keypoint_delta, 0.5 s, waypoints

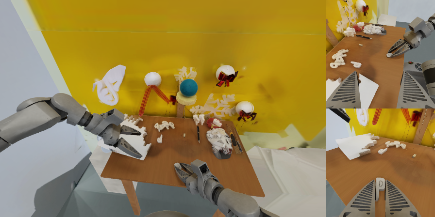R 81 629 358, -44 54 72, 86 1 51, 26. L -112 496 396, 69 72 12, 16 0 -99, 119. Base. Camera 646, 0 59 81, 100 0 0

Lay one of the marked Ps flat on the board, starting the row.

R503495504507500504495499497 L500500500500501500499500500 B500500500
